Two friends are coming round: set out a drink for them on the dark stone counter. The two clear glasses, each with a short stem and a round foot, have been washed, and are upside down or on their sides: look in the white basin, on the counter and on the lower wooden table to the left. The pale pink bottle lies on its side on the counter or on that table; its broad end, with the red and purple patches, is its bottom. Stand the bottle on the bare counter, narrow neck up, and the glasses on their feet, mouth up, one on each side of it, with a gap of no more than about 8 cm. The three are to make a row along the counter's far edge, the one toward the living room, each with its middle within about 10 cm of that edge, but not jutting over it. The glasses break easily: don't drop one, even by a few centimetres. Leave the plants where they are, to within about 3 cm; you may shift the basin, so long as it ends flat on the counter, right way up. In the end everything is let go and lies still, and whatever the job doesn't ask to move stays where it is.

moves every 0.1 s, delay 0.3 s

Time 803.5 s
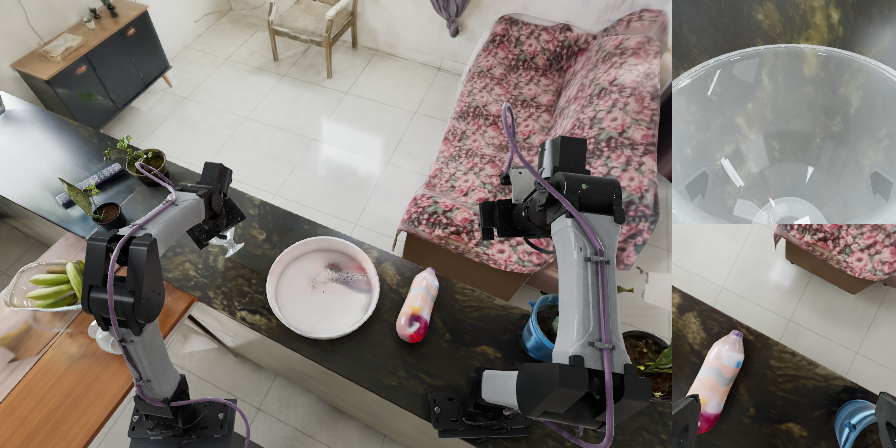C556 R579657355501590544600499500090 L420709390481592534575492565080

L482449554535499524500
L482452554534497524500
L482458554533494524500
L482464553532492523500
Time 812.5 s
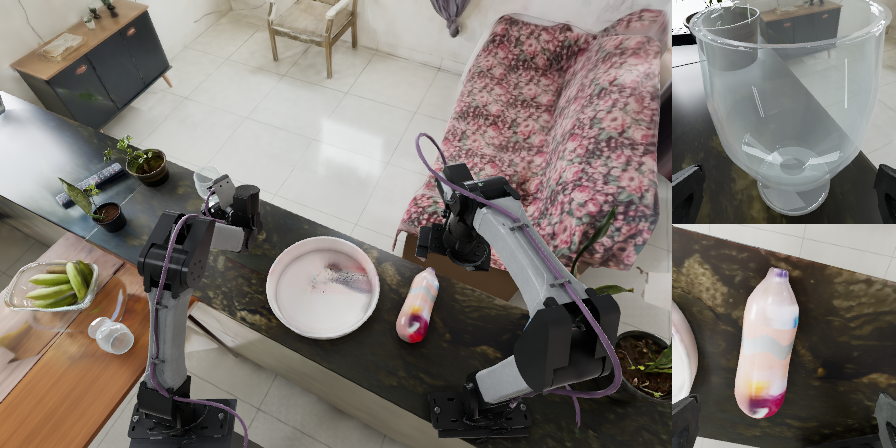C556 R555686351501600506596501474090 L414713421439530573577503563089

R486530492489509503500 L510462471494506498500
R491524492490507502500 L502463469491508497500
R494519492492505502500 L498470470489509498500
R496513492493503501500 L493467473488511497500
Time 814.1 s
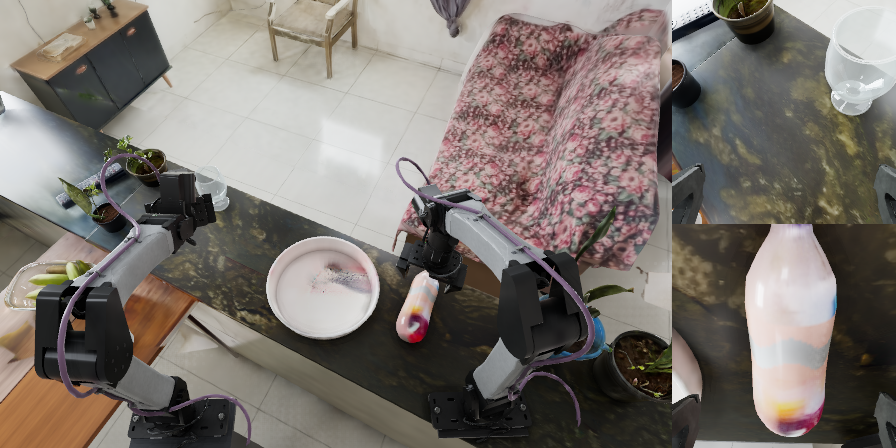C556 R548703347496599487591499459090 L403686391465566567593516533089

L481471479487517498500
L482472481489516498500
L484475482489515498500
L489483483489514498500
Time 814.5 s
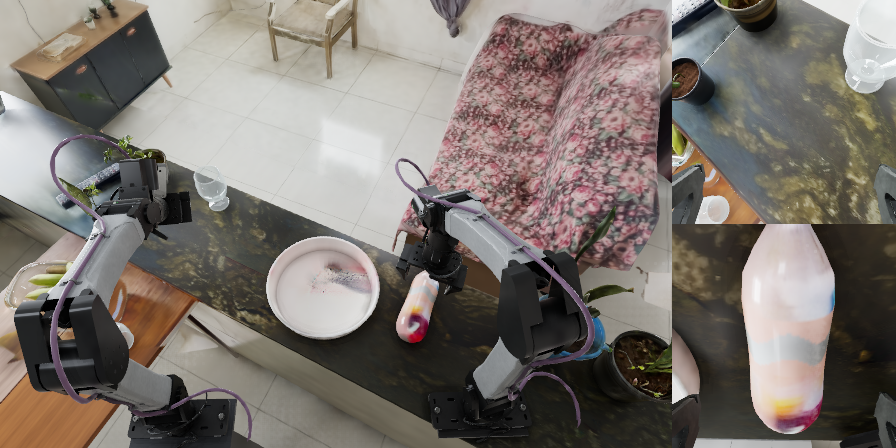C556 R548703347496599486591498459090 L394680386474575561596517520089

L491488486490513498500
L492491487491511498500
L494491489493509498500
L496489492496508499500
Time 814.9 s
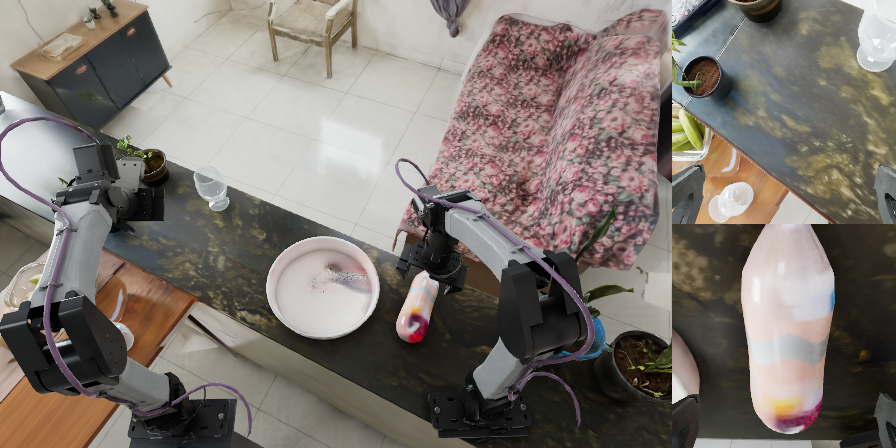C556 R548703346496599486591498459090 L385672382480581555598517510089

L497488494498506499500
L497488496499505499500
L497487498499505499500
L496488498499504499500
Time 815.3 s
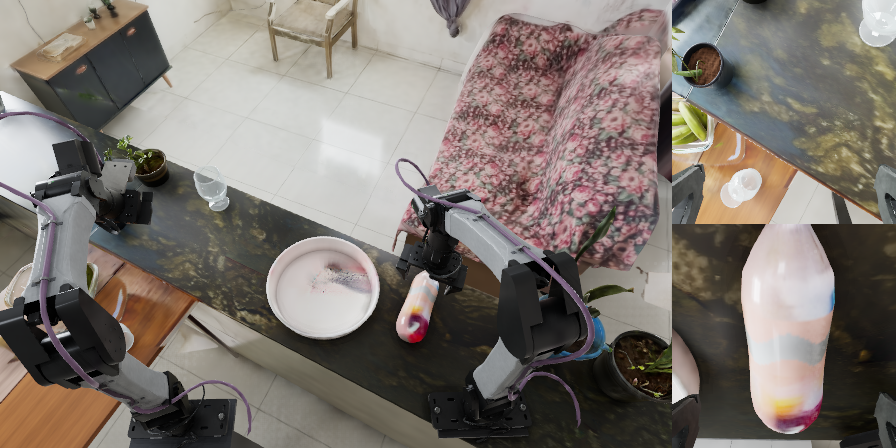C556 R548703346496599486591498459090 L382672379485585550599516503089

L497488498500504500500
L499490498501503500500
L501490499501503500500
L502490501502503500500
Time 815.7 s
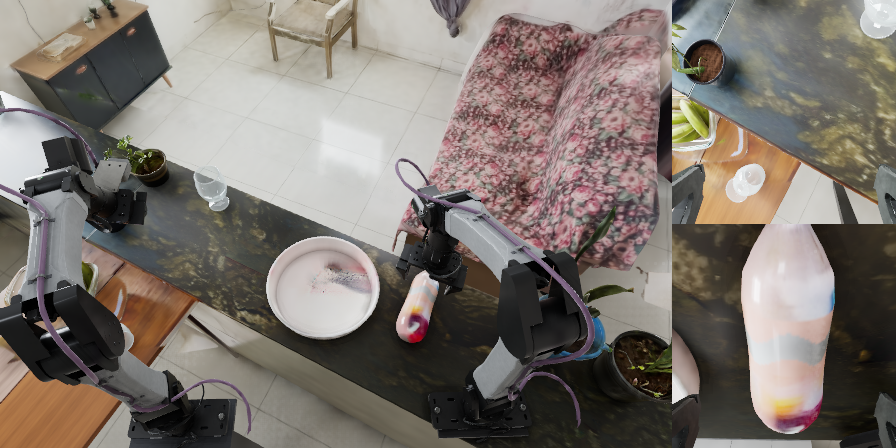C556 R548703346496599486591498459090 L380671378487587547599515500089

L502489501502502500500
L502489502503502499500
L501489502503502499500
L501491502
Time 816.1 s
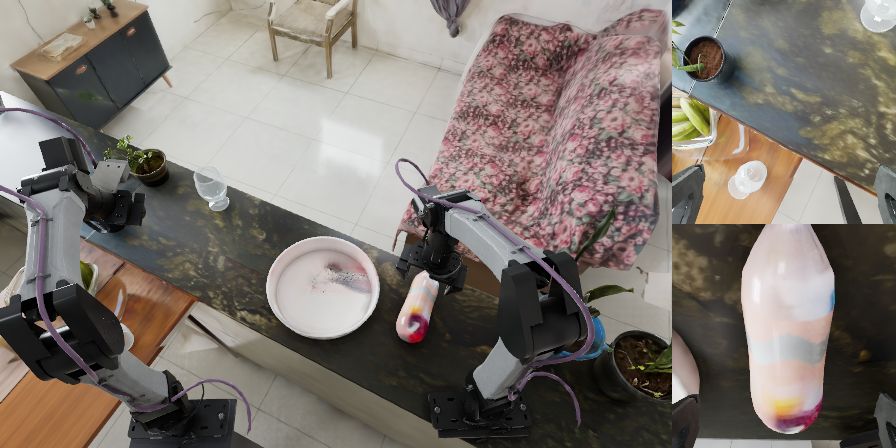C556 R548703346496599486591498459090 L379671377487588546599515498089

L501495501
L502498500
L501498499
L500498500
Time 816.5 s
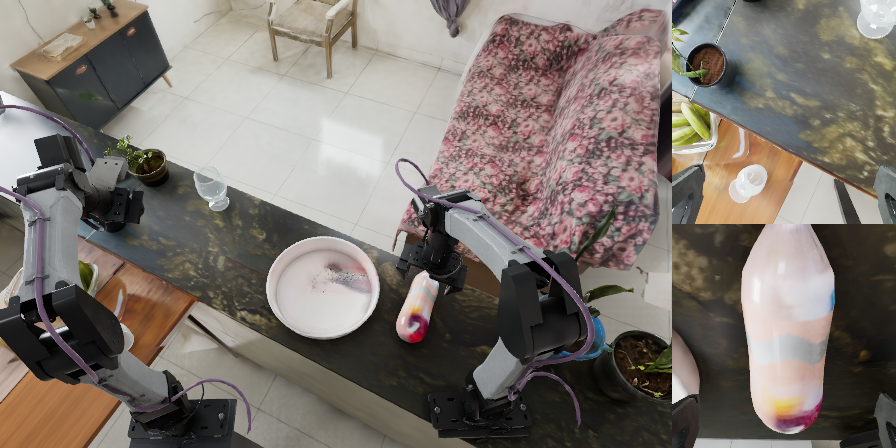C556 R548703346496599486591498459090 L379669378488587548599515497089

L500498500
L500498500
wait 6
R499511500
R498523499502499500500
R497533497
R497534497
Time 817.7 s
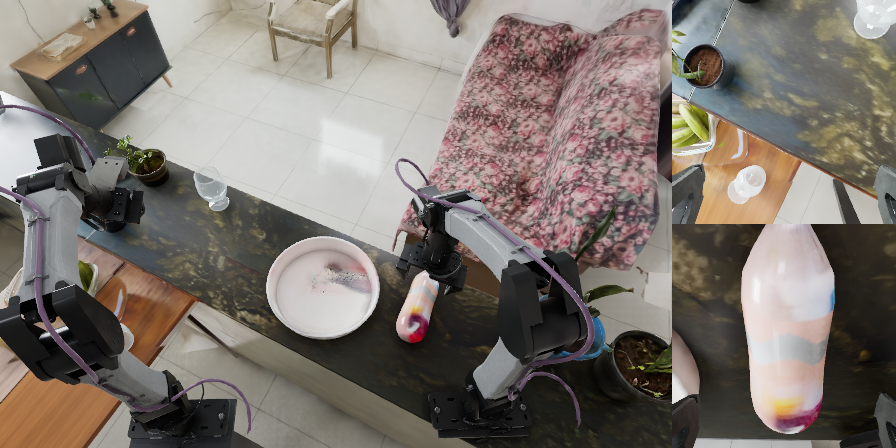C556 R548703346496599486591498459090 L380669378489587548599514497089

R496529502502500501500
R496518505503500501500
R496515505503500501500
R497513503
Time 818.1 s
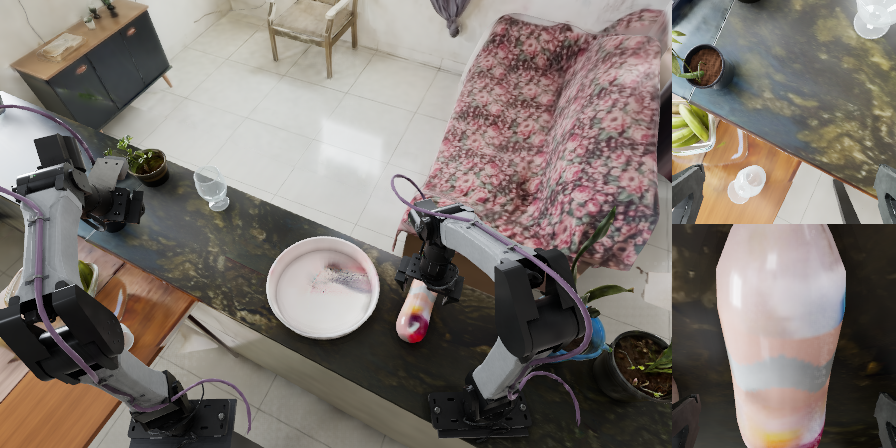C556 R548713343497599484592496460090 L380669378489587548599514497089

R498514501
R499513500
R498512500
R499511500
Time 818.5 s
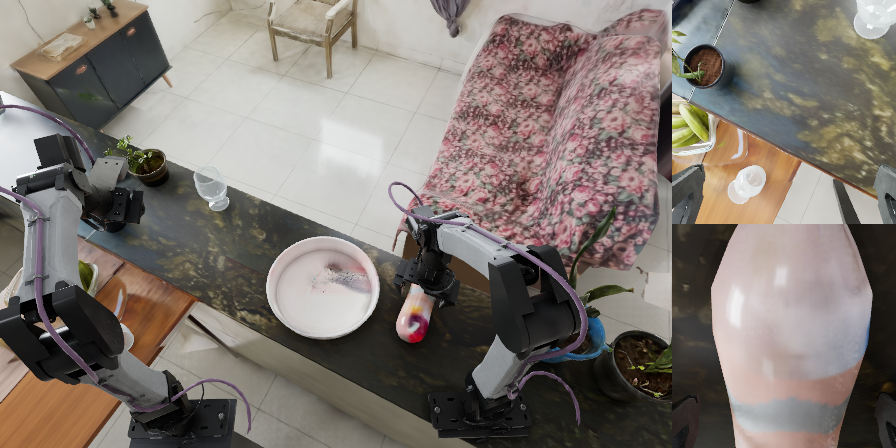C556 R547717344496599485592498460090 L380668378489587548599514497089

R499511499
R499510499500500500500
R499507499
R499505500
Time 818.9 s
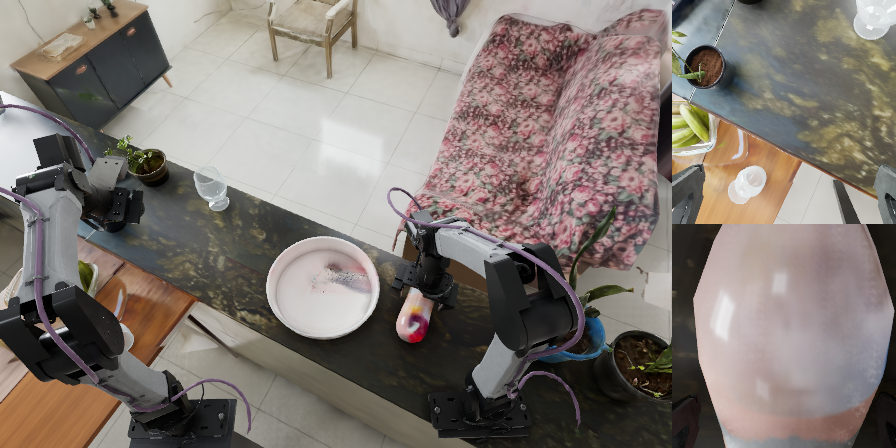C556 R547720344496599486592498460090 L380668377489587548599514497089

R500503499
R500502499
R500502499500500500492
R500502499500500500492
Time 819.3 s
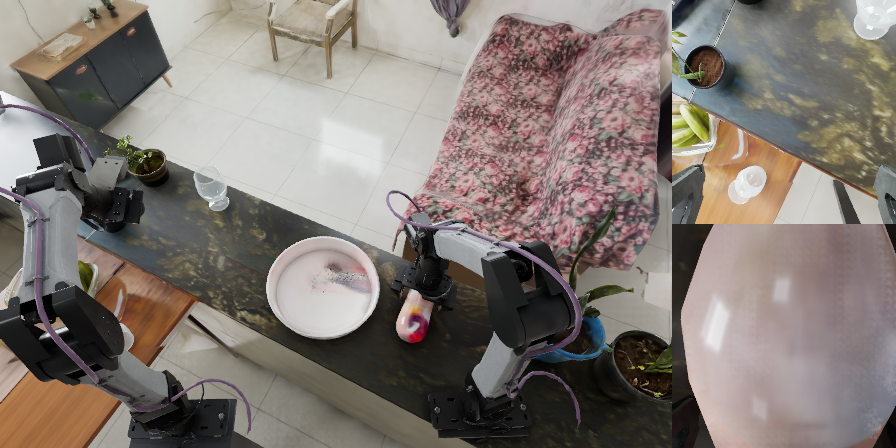C556 R547722344496599485592498460090 L380668377489587548599514497089

R500502498500500500484
R500501499500500500484
R500500500500500500484
R500499501500500500484
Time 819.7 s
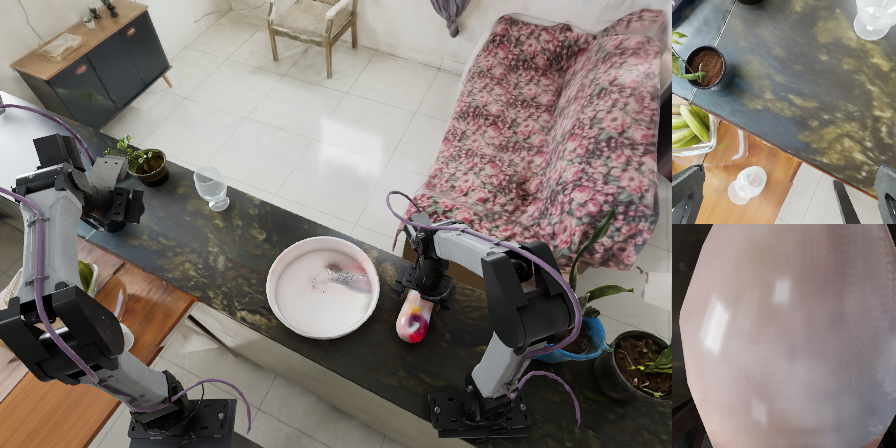C556 R547723343496599486592498460080 L380668378489587549599515497089

R500499501500500500484
R500499500500500500484
R500499501500500500492
R500499501500500500492
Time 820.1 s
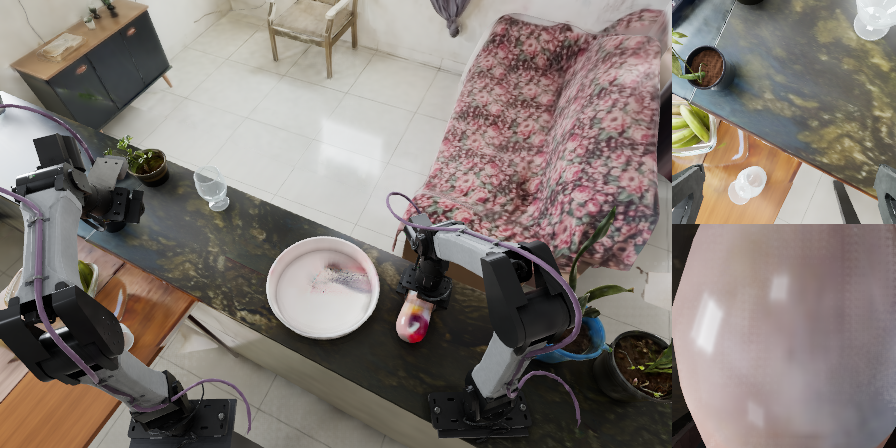C556 R547723343496599485592498460065 L380668378489587549599515497089

R500499501500500500492
hold
hold
hold
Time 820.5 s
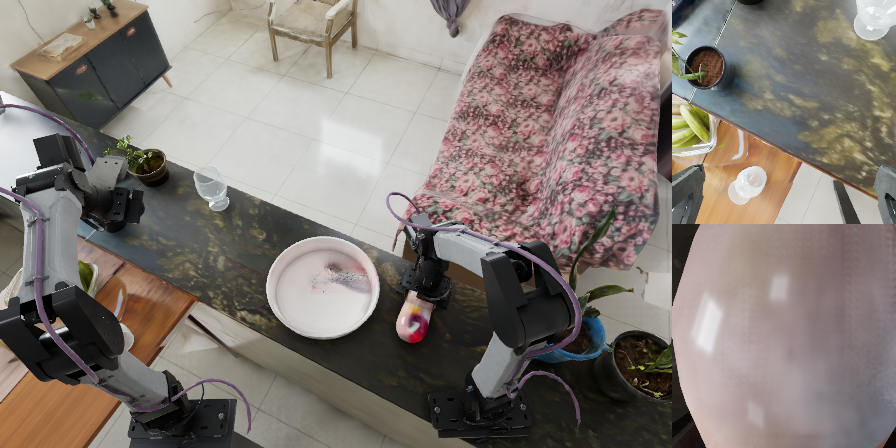C556 R547723343496599485592498460065 L380668378489587549599515497089

R500493499
R500487498499500500490
R499472502504498500490
R497457507509495501490
R488443521517492502490
R481434532523489503490
R472436542525488503490
R468442545526487503490
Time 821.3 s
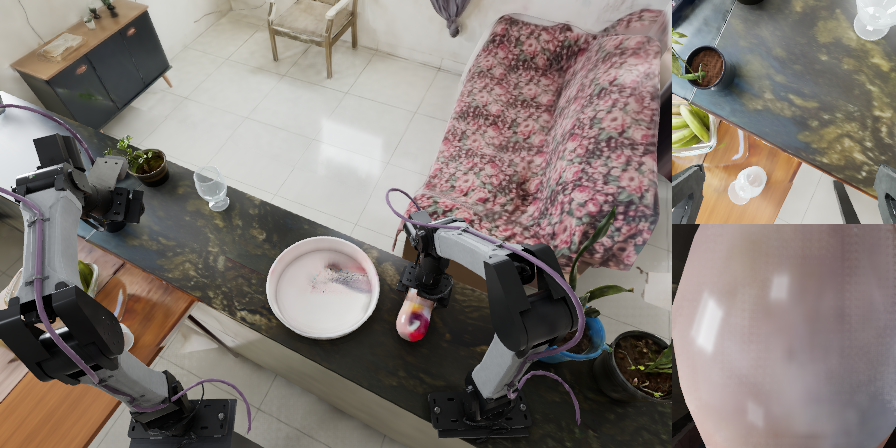C556 R547720343496599485592497461065 L380668378489587549599515497089

R469453542523489503490
R470461539522490502490
R471466539521491502490
R479474533518494502490
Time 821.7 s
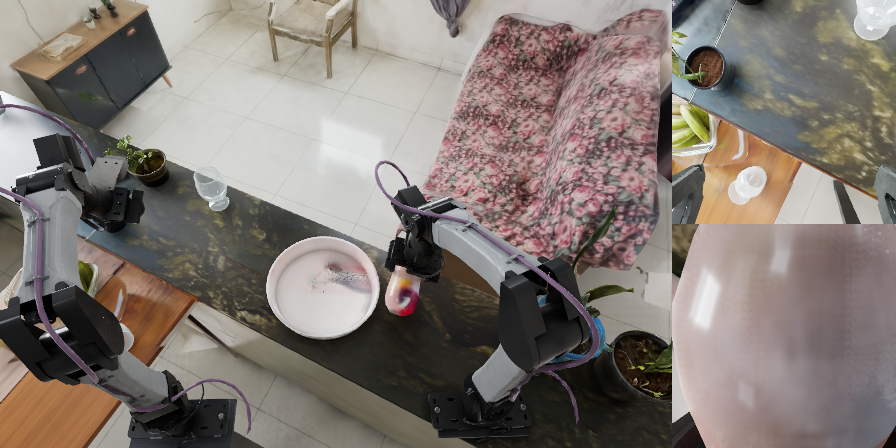C556 R537702355492599508596509474065 L380668378489587549599515497089

R476474536519494503490
R473471540521494504490
R465467546524492504490
R469468541522494505490
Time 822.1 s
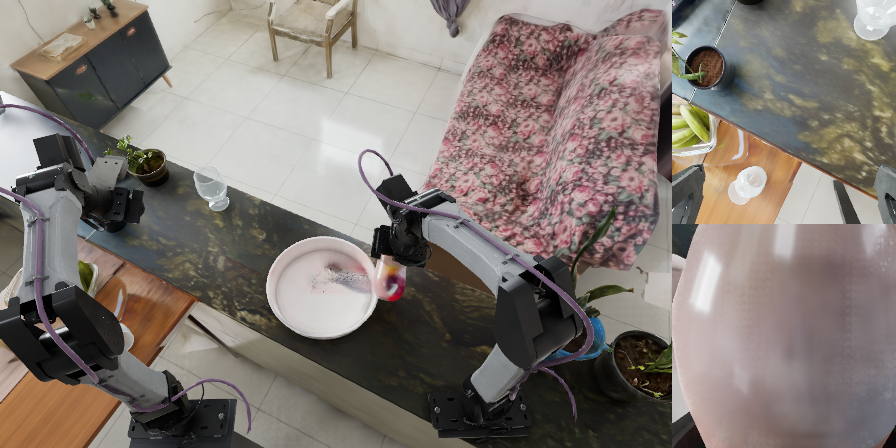C556 R529696361490598518598513483065 L380668378489587549599515497089

R468467542523494505490
R467467543524494505490
R461465547526492506490
R467466542524494506490
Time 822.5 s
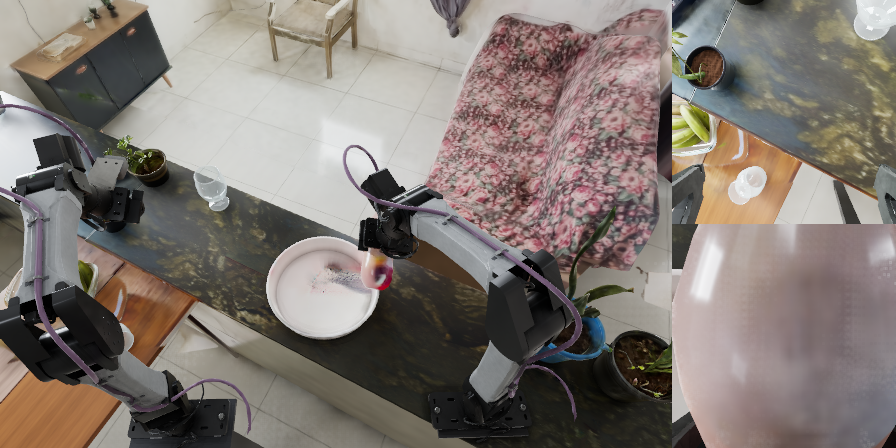C556 R521694367488596527599515492065 L380668378489587549599515497089

R465463543525494507490
R462461545526494507490
R456459549529493508490
R463460543526495508490
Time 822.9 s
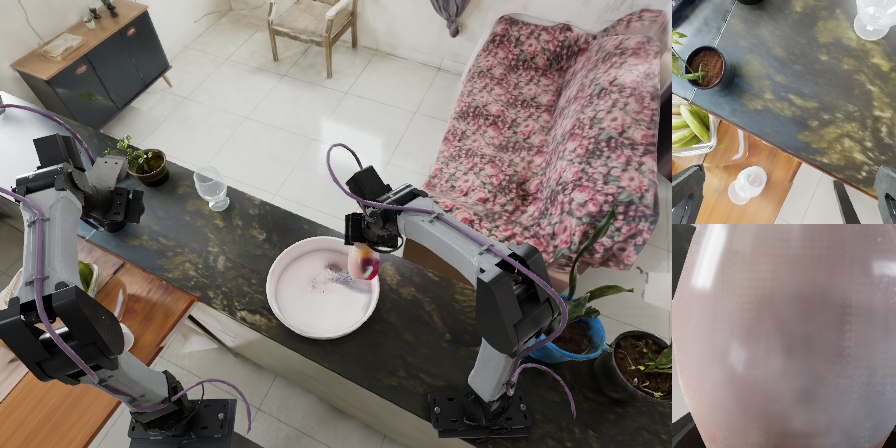C556 R513693373485593535599516500065 L380668378489587549599515497089

R462458543527495508490
R459455545528494509490
R452453550530493510490
R460454543527495510490
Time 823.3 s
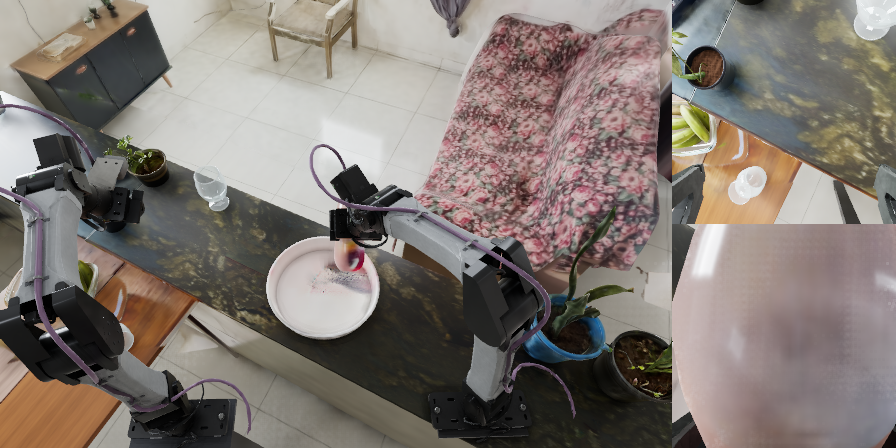C556 R504693379481588543598517509065 L380668378489587549599515497089

R472454536523498509490
R470452536525497510490
R461450542528496510490
R463451540527496511490
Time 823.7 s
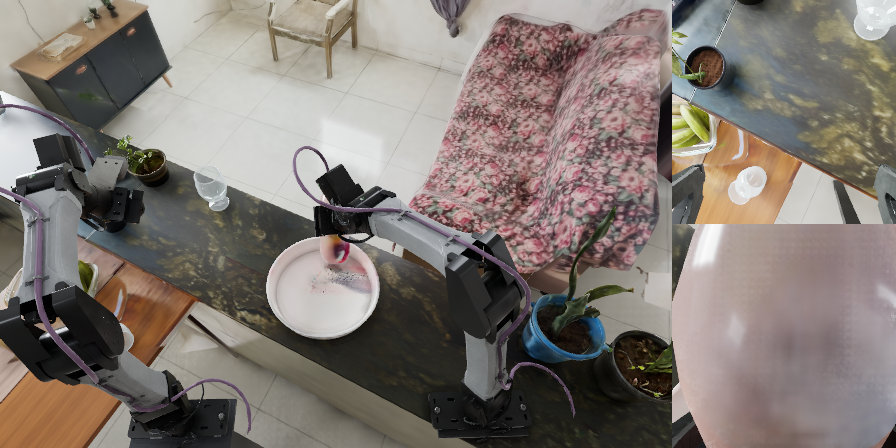C556 R495693384476584549597517518065 L380668378489587549599515497089

R457450541528495511490
R468448535525497511490
R461445539528496512490
R455444541530495513490
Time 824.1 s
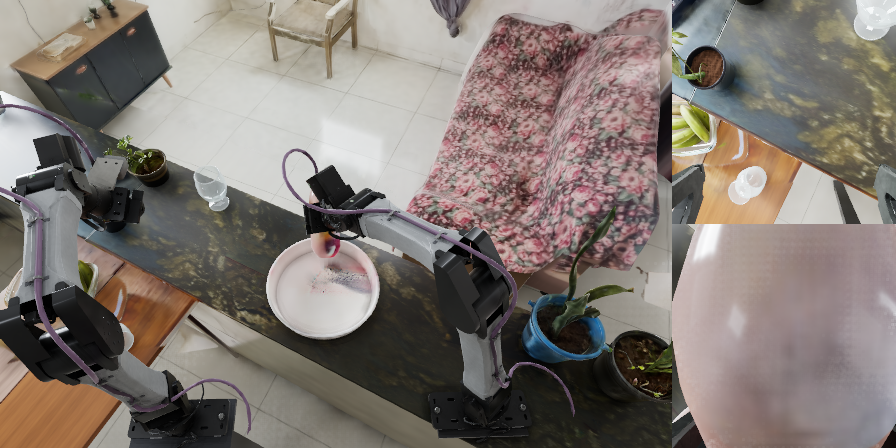C556 R488694389473579555596516524065 L380668378489587549599515497089

R461445538528497513490
R456444539529496514490
R468442533525498513490
R475438531524499513490
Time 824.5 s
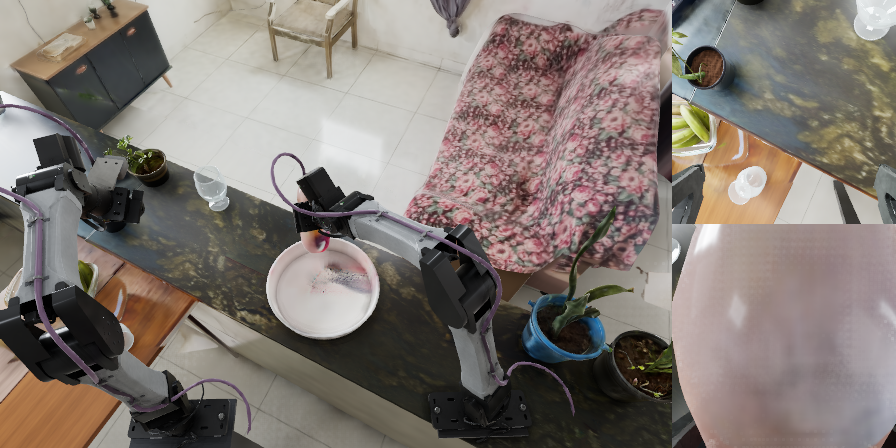C556 R480694393468574559594515532065 L380668378489587549599515497089

R482437526522501513490
R472438531525499514490
R472439530524499514490
R460441534527496515490
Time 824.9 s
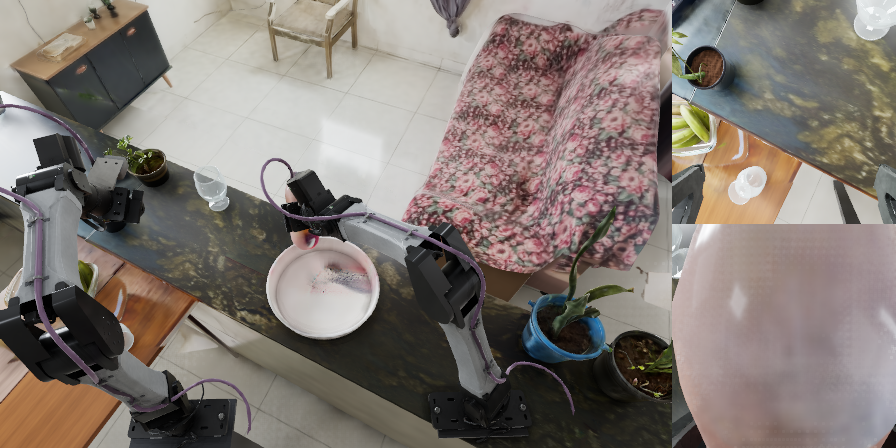C556 R475696396465570562592513537065 L380668378489587549599515497089

R467441529525497514490
R459441532527496515490
R468440528525498514490
R473436526524499515490
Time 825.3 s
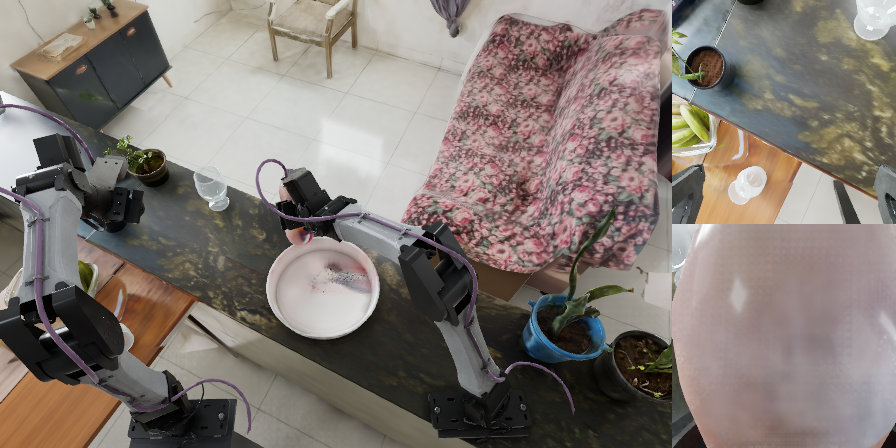C556 R470696399462566565591512540065 L380668378489587549599515497089

R481433522522500515490
R485430522521501515490
R486431521520502515490
R487432521519502515490
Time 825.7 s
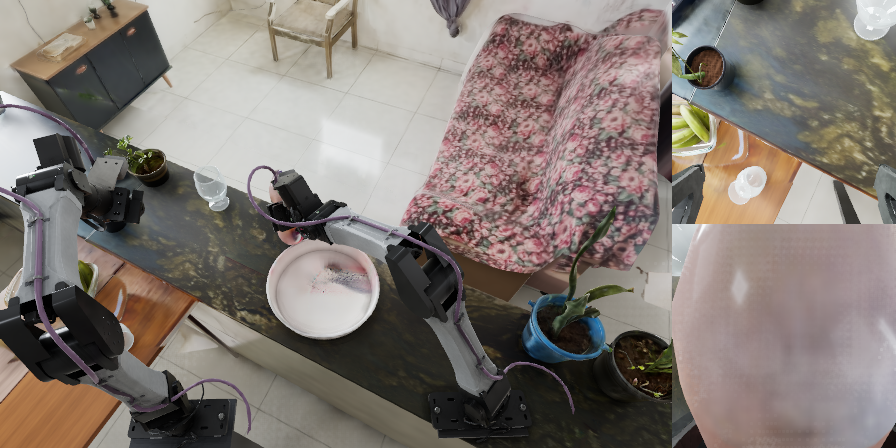C556 R464699401459563566589510545065 L380668378489587549599515497089

R474438525523499515490
R461448528525496515490
R452463529526493513490
R461480520520494510490
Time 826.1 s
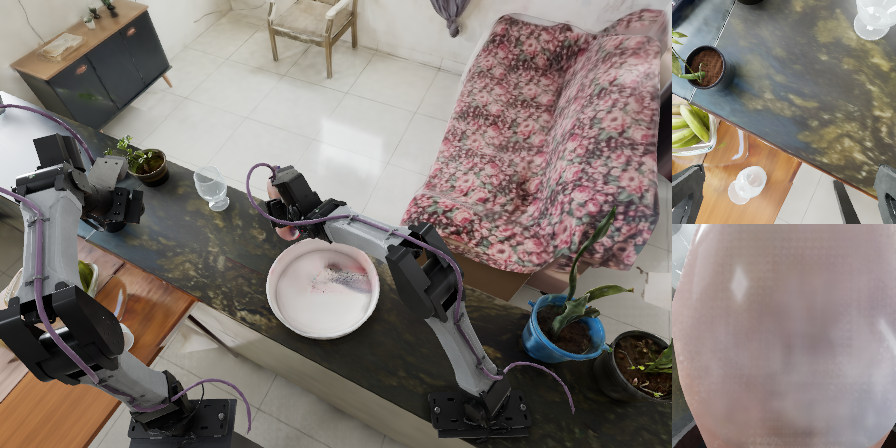C556 R463694403458558569588510545065 L380668378489587549599515497089

R462497515517493507490
R462500515518493507490
R455494520521492510490
R464484516519493511490
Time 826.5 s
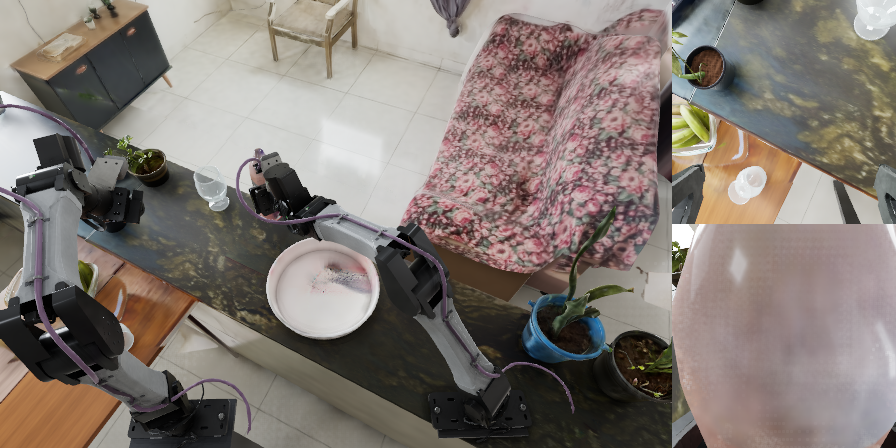C556 R452688410450543576585508551065 L380668378489587549599515497089

R469484511519492511490
R474482508519492511490
R474481509520492513490
R476483507518493513490
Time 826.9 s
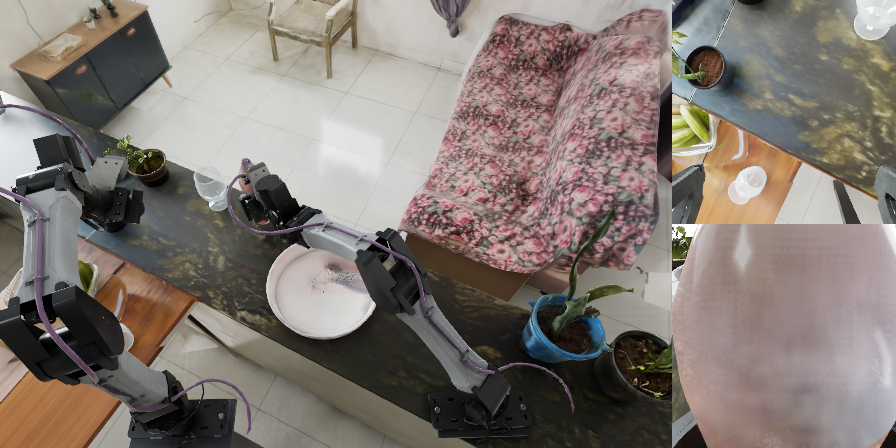C556 R443697414447537576582502557065 L380668378489587549599515497089

R479484504516493512490
R483479502514494511490
R486475501513495511490
R488473501512496511490
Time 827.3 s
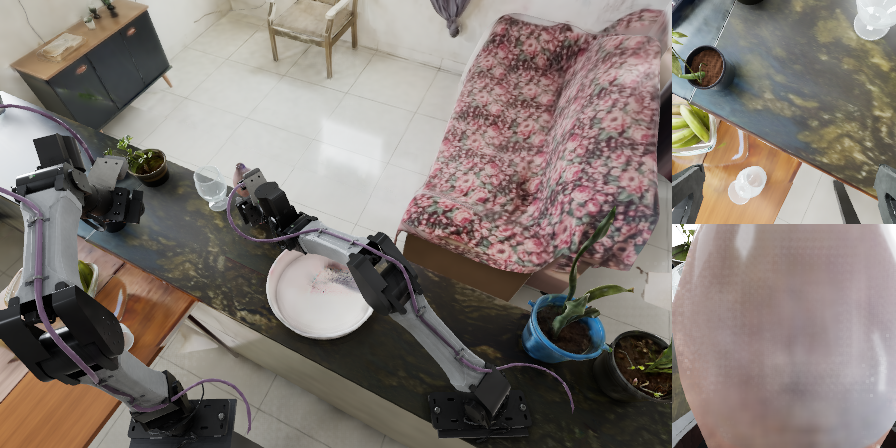C556 R439701416443530577580499560065 L380668378489587549599515497089

R489477500510496511490
R490481500509496510490
R490484499508496510490
R490484499508496510490
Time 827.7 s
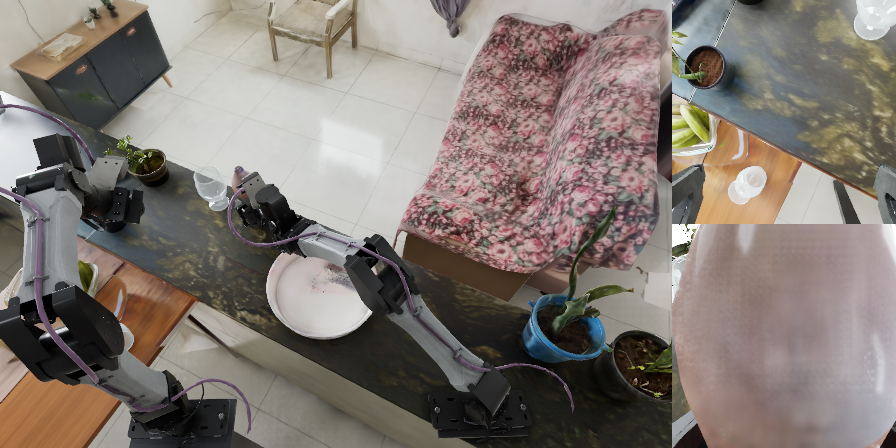C556 R437703417442526577579497561065 L380668378489587549599515497089

R491484500508496509490
R491484499507497509490
R491484499507497508490
R492484499507497508490
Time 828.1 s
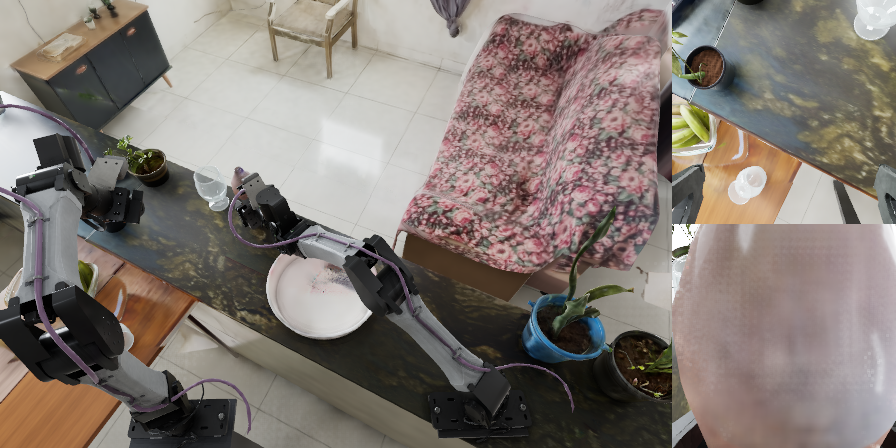C556 R437704417441525577579497562065 L380668378489587549599515497089

R491484499507496508490
R491484499507496508490
R492484499506497508490
R494484499506498507490
R496485499505499506490
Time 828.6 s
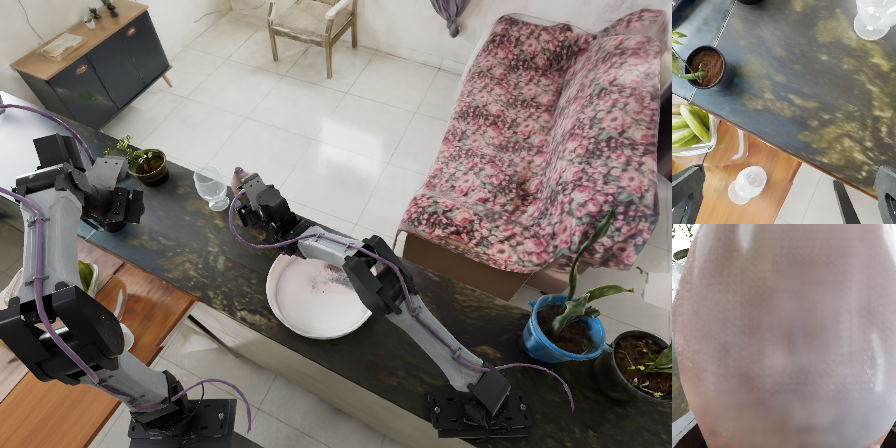C556 R437704417441524577579497562065 L380668378489587549599515497089

R497485500504499505490
R499487501503500504490
R501491502502500503490
R502494502
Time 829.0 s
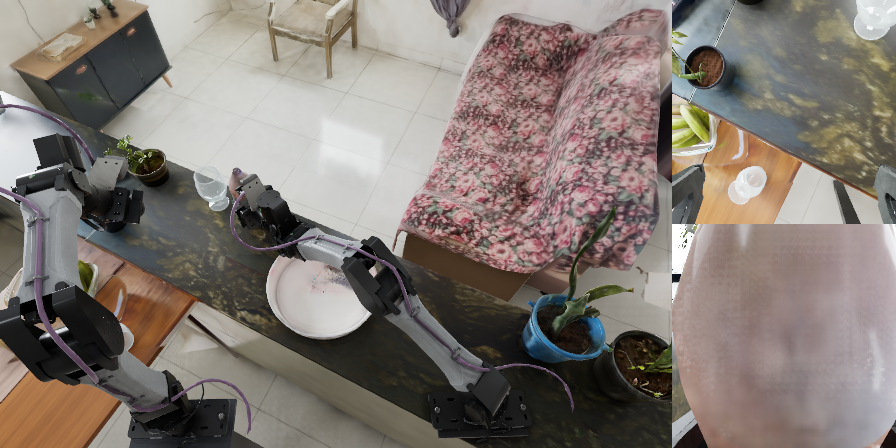C556 R435703416438519576577498564065 L380668378489587549599515497089

R502497502
R502499501
R502500501
R502500501
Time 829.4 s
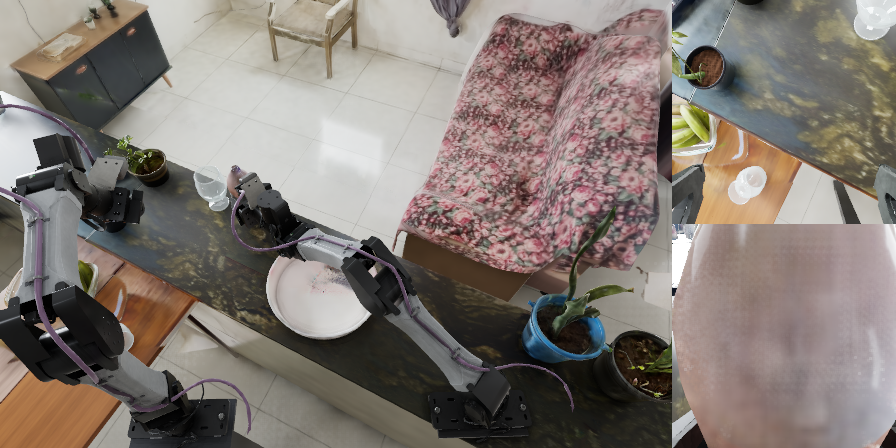C556 R434700416437515576577499564065 L380668378489587549599515497089

R502500501
R502500501
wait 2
R500503500500500499490
R500507500501500500490
R500507500
R500510500
R500514500502500500490
R500517500
R500521500
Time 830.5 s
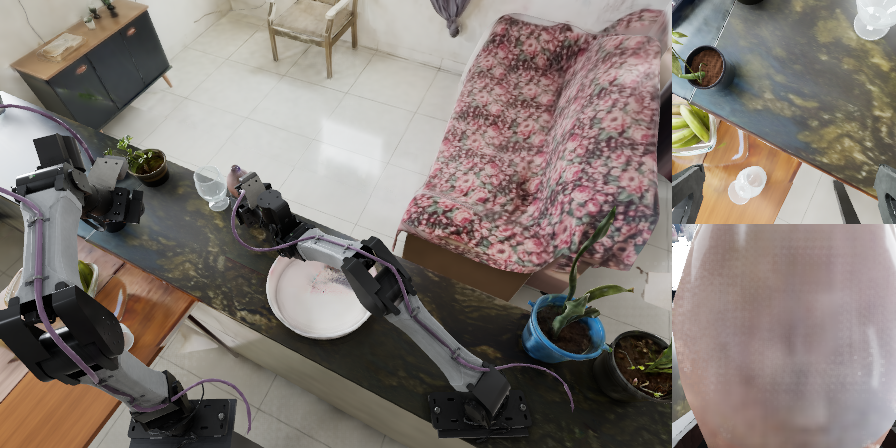C556 R434700416436514576577499564065 L380668378489587549599515497089

R501524500501501498490
R501523500
R501520500
R501517500
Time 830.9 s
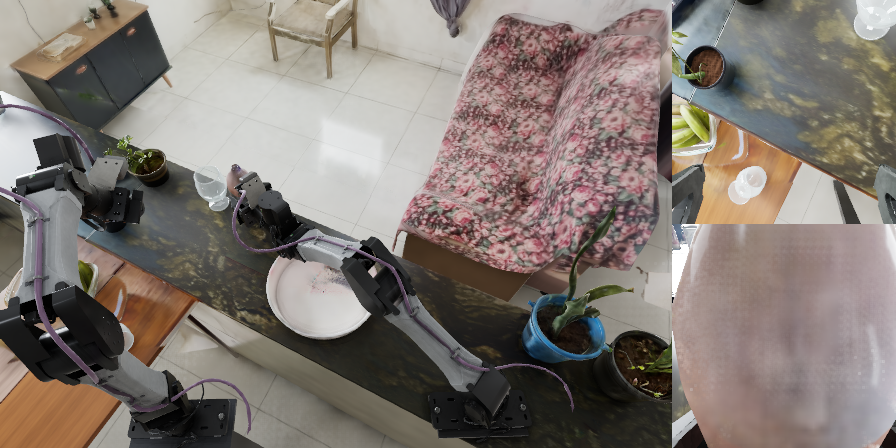C556 R434699417436511576577500564065 L380668378489587549599515497089

R501515500
R501514500
R501515500
R501515500
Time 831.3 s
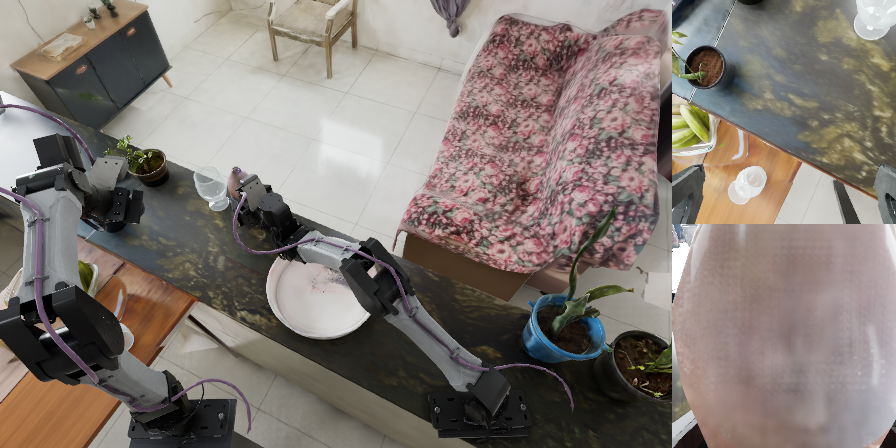C556 R434701417436512576577500564065 L380668378489587549599515497089

R502513500
R501507500
R501503500
R501504500
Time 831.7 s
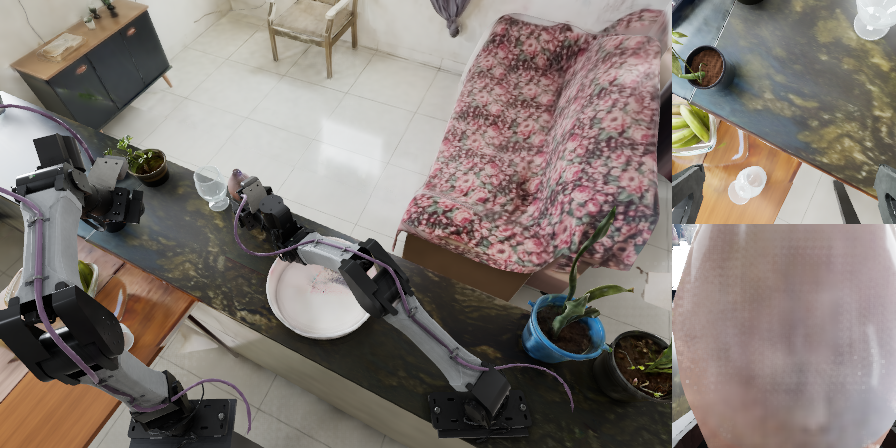C556 R434703417436511576576499564065 L380668378489587549599515497089

R501503500
R501503500
R501503500
R500503500
R500503500
R500503500
R500503500
R500503500
R500503500499500499526 L496504495499496497500
R500503500499500499526 L492508491498492494500
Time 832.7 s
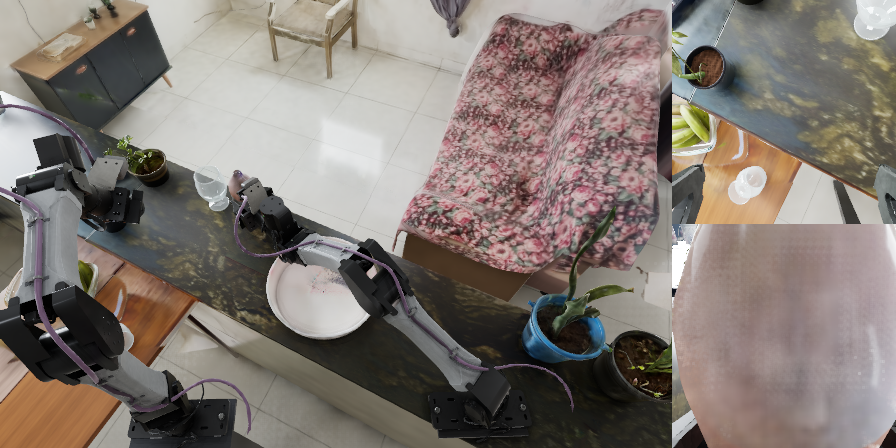C556 R434704417437511577577498564065 L380668378489587549599515497089

R500504499499499498518 L485516484497486489500
R500509499497499497500 L480521478496482485500
R503508494497499497500 L479524475496480482500
R507505490498499498500 L480524476496480480500
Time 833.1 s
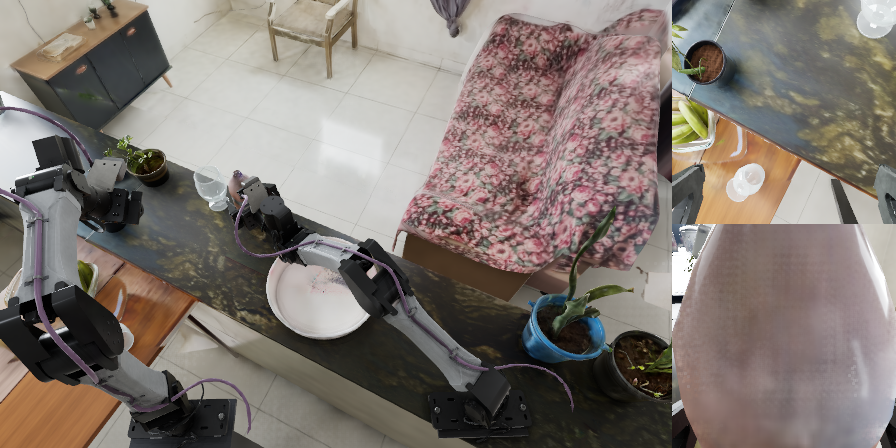C556 R434702417437508577577498564089 L378669376489587547599513500089

R514501481498499498500 L482525477496480479500
R518488475 L483527478495480479500
R522473470 L484532478494480478500
R522463467504499504500 L485533478494480477500
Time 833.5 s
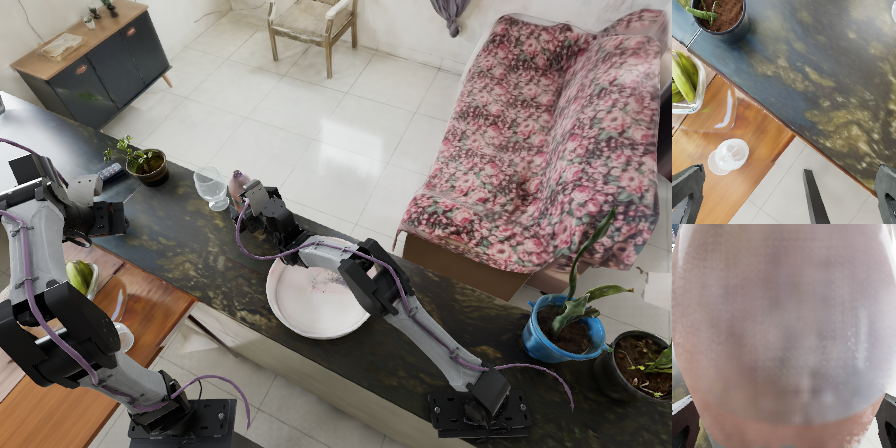C556 R436707415437512577577498564089 L369675369491590542598500521089

R523463465501499502500 L487531479495481478500
R524469464498498499500 L489528481496482480500
R522476468496498496500 L493523485496485482500
R522476470494498494500 L494522487497487483500
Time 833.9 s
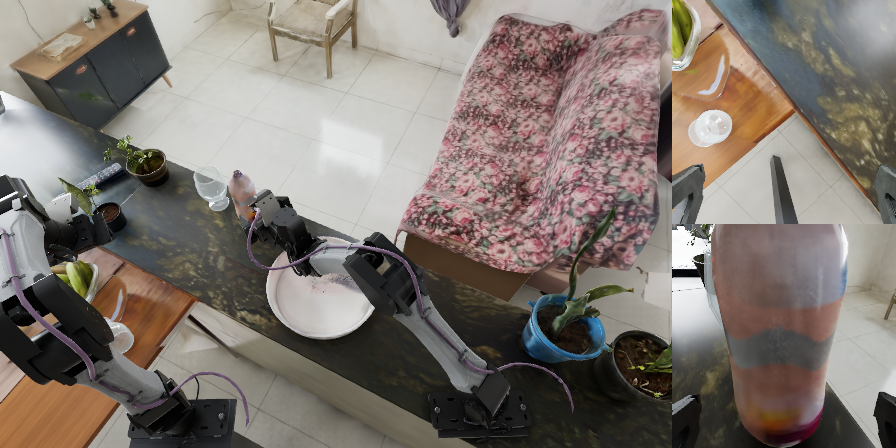C556 R444705406437516576577497564089 L361683362498593538590485542089

R522478470491497492500 L493522487497487483500
R523481468488497489500 L491522486497486483500
R516491475490497491500 L496517489497490486500
R517495474489497490500 L497517489497490486500
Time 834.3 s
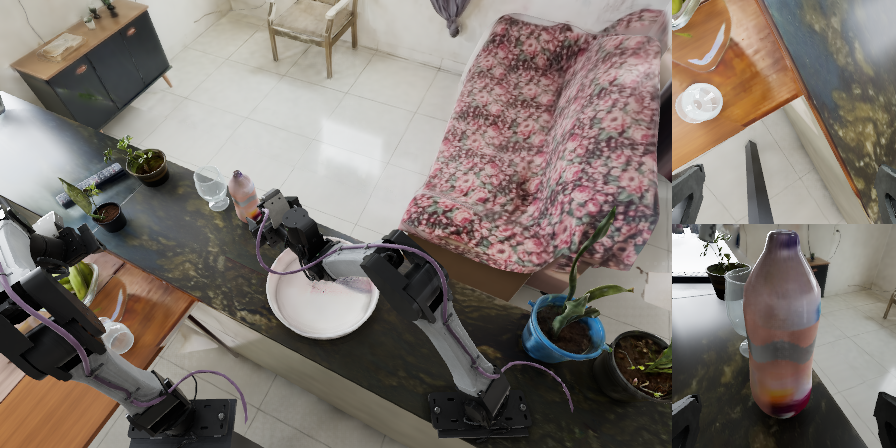C556 R451696398437517576576497565089 L357688357504593536580476554089

R520502471487496488500 L496517489497489485500
R525504467485496486500 L493519487497487484500
R528494465485495487500 L490522486496485483500
R530490465486495488500 L489521487497485483500
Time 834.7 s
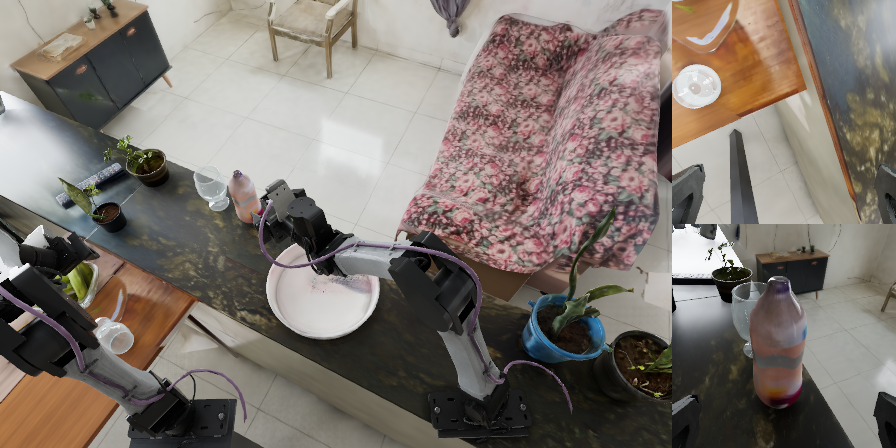C556 R457683393438523575576496565089 L353693354509593535571470564089

R530495466486495487500 L490517489498485484500
R533503466484495486500 L490517489498485484500
R535509465483495485500 L490517489498485484500
R536510466483496485500 L491517490498485484500
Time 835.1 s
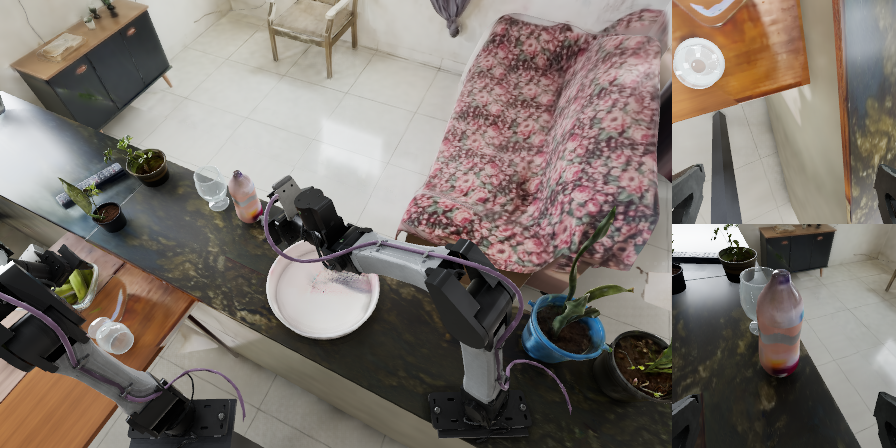C556 R465675384438535571574495567089 L348701348516593533556464575089

R539508466484496486500 L491518489498485483500
R540507465484496486500 L492518489497485483500
R539506465485496486500 L492518489498485483500
R540505464485496486500 L493518489497485483500
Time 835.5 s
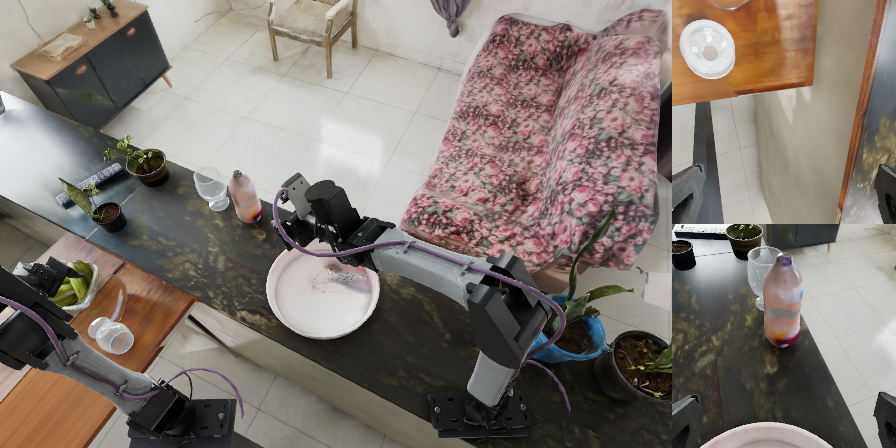C556 R473669376440547565572495570089 L343707344522592534540460583089

R540503463485496487500 L493519489498484482500
R540500464485496488500 L493519489498484482500
R540499462485496488500 L494519489498484482500
R540499461485496488500 L495519489497484482500
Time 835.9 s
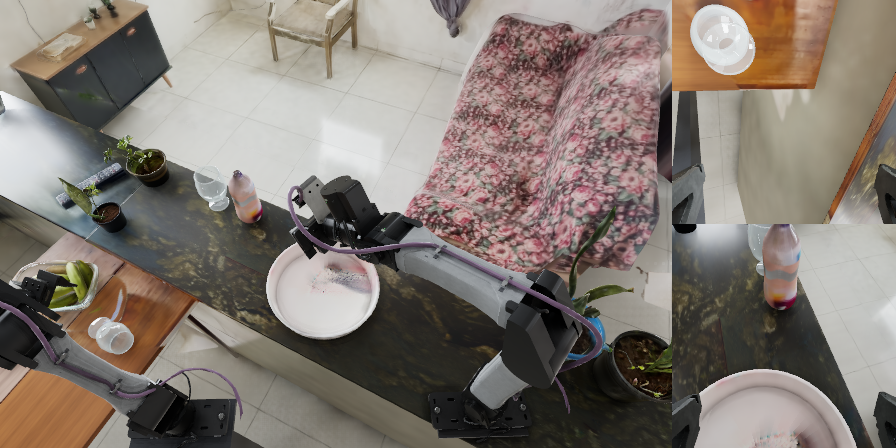C556 R484666368445559559570494571089 L338713341527590535523459588089

R541501459484495487500 L496519490497484482500
R542502458484496487500 L496520491497484482500
R542502457484496487500 L497520491497484481500
R542503455483496488500 L497520491498484481500
